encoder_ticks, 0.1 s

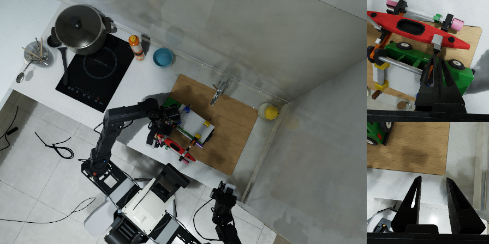R joints 50 59 -40 -1 -34 2, 297 -202 202, 67 25 -70, 34 -94 -1, 30. L joints -39 95 -116 83 1 129, 289 162 217, -14 -29 -95, -29 93 -24, 0. Camera 237 8 1458, 12 10 -99, 65 -76 1
2616,2714,1598,2035,1665,2068,30,1604,3130,732,2997,2055,3513,0

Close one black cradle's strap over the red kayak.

2616,2714,1598,2035,1665,2068,31,1607,3131,736,2994,2053,3517,0
